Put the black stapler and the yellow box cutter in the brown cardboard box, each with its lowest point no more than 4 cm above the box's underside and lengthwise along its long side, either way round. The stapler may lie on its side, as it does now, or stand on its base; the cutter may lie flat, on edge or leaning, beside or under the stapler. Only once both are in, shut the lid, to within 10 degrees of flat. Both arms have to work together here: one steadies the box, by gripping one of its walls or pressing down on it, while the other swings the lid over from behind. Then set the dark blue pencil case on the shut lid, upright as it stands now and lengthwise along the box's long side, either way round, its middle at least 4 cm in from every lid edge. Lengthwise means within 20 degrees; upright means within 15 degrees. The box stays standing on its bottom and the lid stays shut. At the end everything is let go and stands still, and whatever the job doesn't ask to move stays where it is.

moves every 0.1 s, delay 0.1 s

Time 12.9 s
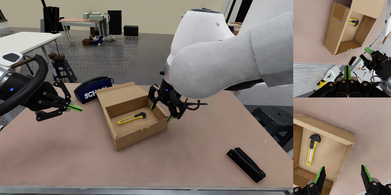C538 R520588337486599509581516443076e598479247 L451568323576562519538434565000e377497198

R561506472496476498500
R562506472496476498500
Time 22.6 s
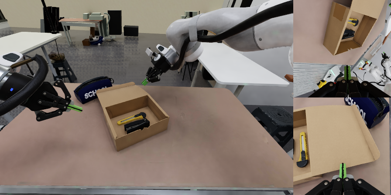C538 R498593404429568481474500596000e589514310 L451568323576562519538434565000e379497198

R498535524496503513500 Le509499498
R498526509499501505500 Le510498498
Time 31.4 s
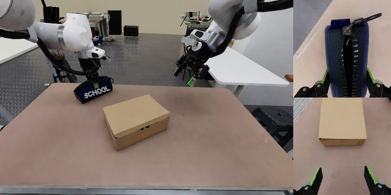C538 R540571377447579470451500587087e602489284 L426601406500600500571500429072e416498293

L501500500500500500460
L500500500500499500460
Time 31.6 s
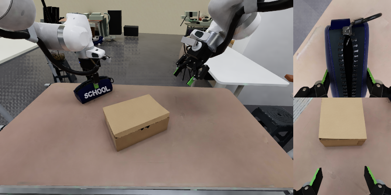C538 R540571377447579470451500587087e602489284 L426601405500600500571500429072e416498293

hold
hold
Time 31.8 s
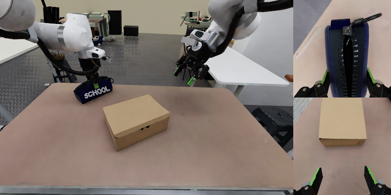C538 R540571377447579470451500587087e602489284 L426602406500600500571500430072e416498293

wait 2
L502485498
L504471496500501500490
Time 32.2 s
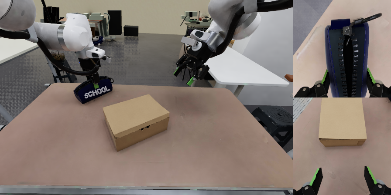C538 R540571377447579470451500587087e602489284 L426601406500600500571500430072e416498292

L522464480499503499490
L537469466498505499490
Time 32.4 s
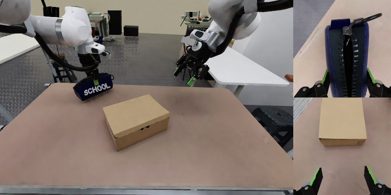C538 R540571377447579470451500587087e602489284 L428594404500600500570500429072e415496290

L548476458498506499490
L545476459498505499490
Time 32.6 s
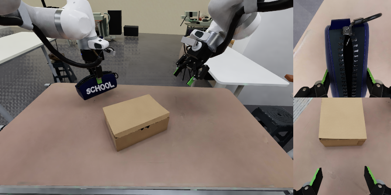C538 R540571377447579470451500587087e602489284 L438588396501600498567498426072e415492284

L542475460498505499490
L543475460498505499490
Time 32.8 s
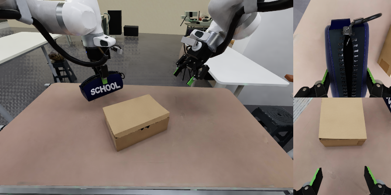C538 R540571377447579470451500587087e602489284 L448582388503600496564496423072e415489278

L545475460498505499490
L544475460498506499490
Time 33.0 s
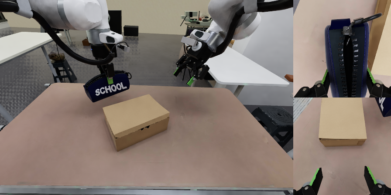C538 R540571377447579470451500587087e602489284 L458577380504600495561494421072e415487273

L544476460499506499490
L545478459499505499490
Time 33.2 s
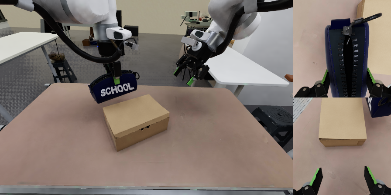C538 R540571377447579470451500587087e602489284 L468571371504600493557492418072e415485269

L545484460498505499490
L545489461498506499490
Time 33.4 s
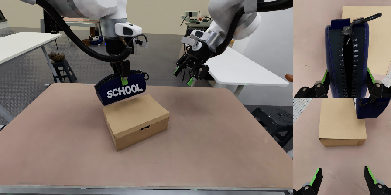C538 R540571377447579470451500587087e602489284 L478567362505600492553491416072e415484266

L530505474498504500490
L515516485
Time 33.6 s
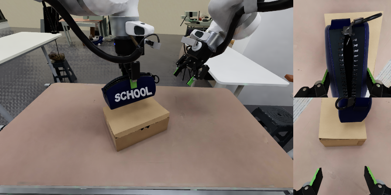C538 R540571377447579470451500587087e602489284 L487565355505599490549489414072e416484264

L502515498
L502504501
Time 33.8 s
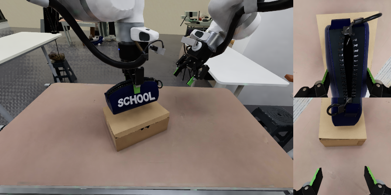C538 R540571377447579470451500587087e602489284 L489569353504599489549489414072e417484264

L500497500
L499498499
